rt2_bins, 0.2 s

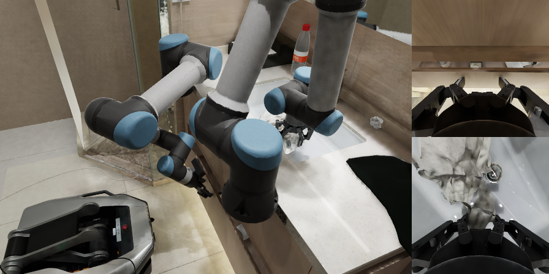R 315 -91 551, 4 4 -100, 81 -58 1, 55. L 43 77 219, 64 0 -77, -1 -100 0, 85. Camera -293 -744 1270, 29 71 -64, 93 -37 0

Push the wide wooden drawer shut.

0 127 126 125 128 129 128 205 141 128 128 128 128 128 0
